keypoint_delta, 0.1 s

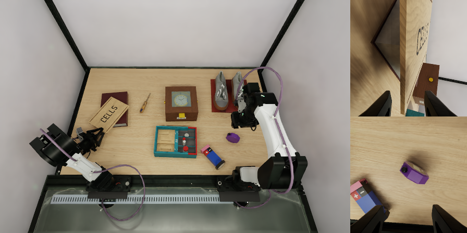R 299 775 409, -2 99 14, 100 0 10, 49. L -383 912 435, 48 28 83, 10 -96 26, 35. Camera 961, 1 86 50, 100 -1 0

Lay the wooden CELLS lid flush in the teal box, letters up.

R500500500496500500504500500 L497499515493495504490504503
